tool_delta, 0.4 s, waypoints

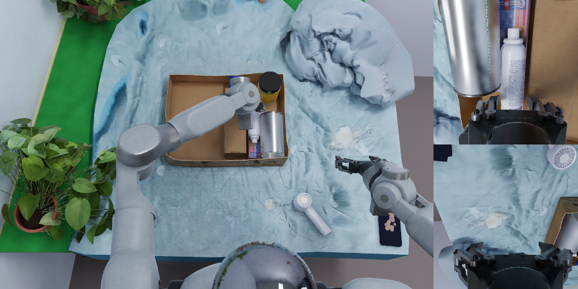R 422 1086 426, 1 79 62, -100 0 1, 101. L 134 1217 657, 21 92 34, -98 21 3, 52. Camera 1302, 0 92 40, 100 0 0

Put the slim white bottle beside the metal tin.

R495525511499499498499 L490496474500500500499
